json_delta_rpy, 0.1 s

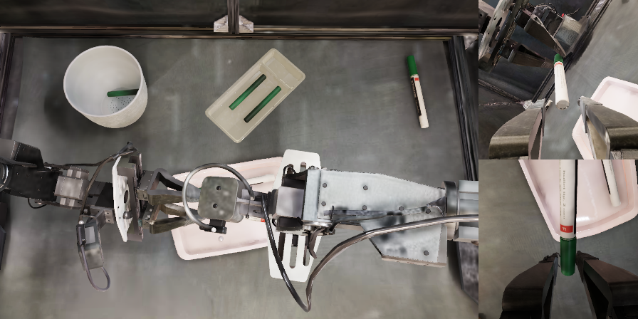R 54 -81 130, 0 1 -100, 99 -15 0, 14. L 74 46 126, -16 -99 -1, -57 10 -82, 31. Camera -3 -5 703, 25 -1 -97, 1 -100 1

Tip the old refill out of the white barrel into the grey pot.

{"right": {"grip": 0.00}, "left": {"position": {"x": -0.5, "y": -3.5, "z": 0.1}, "grip": 0.50}}
